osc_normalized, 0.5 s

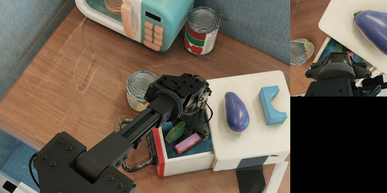R 307 -17 68, 2 1 -100, -25 -97 -1, 18. Camera 4 -131 853, 36 23 -90, 54 -84 0

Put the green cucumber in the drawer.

[-0.002, -0.001, -0.006, -0.005, -0.019, 0.001, -0.17]
